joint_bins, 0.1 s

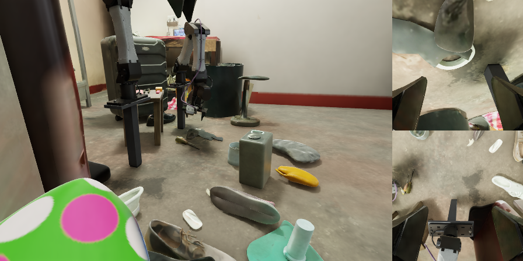R joints -10 84 109 -87 -5 -9, 270 -317 609, 47 1 -88, 1 -100 -1, 87. L joints -44 132 42 -6 7 38, 146 140 131, -16 -1 -99, -98 -15 16, 86. Camera 545 -1024 490, -30 89 -34, 95 32 0

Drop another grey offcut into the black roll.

128 128 128 128 128 128 255 122 138 127 143 123 120 255
